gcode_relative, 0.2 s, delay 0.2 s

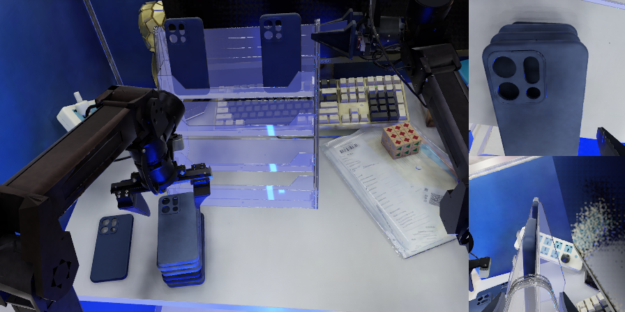R 577 -31 301, 6 100 4, 95 -4 -30, 41. L 318 234 126, -1 0 -100, 18 -98 0, 87. Camera -121 2 766, 65 15 -74, 9 -99 -12

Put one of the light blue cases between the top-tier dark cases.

T1 G91 G1 X0.0 Y0.0 Z0.0 A0.0 B0.0 C0.0 S25.6
T2 G91 G1 X0.4 Y-0.7 Z-4.4 A0.0 B-0.1 C0.0 S87.8
